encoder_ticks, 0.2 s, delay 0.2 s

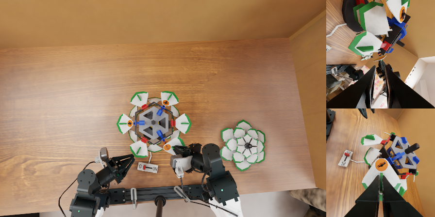R joints 16 55 50 -44 -34 -67, 218 -89 225, 39 69 -61, 88 -9 46, 5. L joints -13 32 30 -26 44 -101, 190 90 233, 50 -80 -34, 58 2 81, 19. Camera 271 -28 1115, 12 -2 -99, -4 -100 1
2235,2668,2615,1547,1664,1290,5,1906,2415,2394,1756,2545,900,19

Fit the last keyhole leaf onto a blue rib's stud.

2235,2676,2604,1565,1664,1302,0,1906,2415,2394,1756,2545,900,19
